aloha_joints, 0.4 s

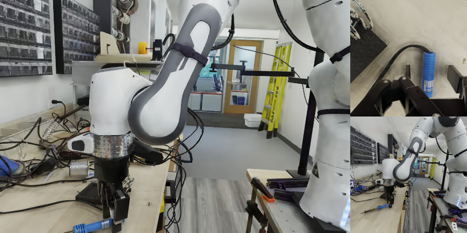R joints 7 27 3 -127 -2 155 -26, 538 94 14, 0 0 -100, -60 80 0, 56. Camera 381 574 371, 5 -98 -21, -100 -6 5
[0.124, 0.479, 0.047, -2.219, -0.041, 2.712, -0.448, 0.63]

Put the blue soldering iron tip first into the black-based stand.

[0.127, 0.479, 0.042, -2.219, -0.041, 2.713, -0.446, 0.58]
